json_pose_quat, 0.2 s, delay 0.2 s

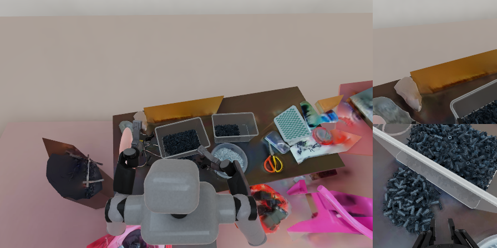R 333 -113 61, 41 49 -77, 77 -64 0, 21. L 469 216 192, 81 -11 -57, -14 -99 -2, 70. Camera -102 -24 1284, 50 0 -87, -1 -100 0
{"right": {"position": [0.333, -0.113, 0.061], "rotation": [0.144, -0.852, -0.398, -0.308], "gripper": 0.021}, "left": {"position": [0.469, 0.216, 0.192], "rotation": [0.027, 0.883, -0.067, 0.463], "gripper": 0.070}}

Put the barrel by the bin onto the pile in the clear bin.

{"right": {"position": [0.346, -0.100, 0.042], "rotation": [0.116, -0.870, -0.416, -0.237], "gripper": 0.020}}
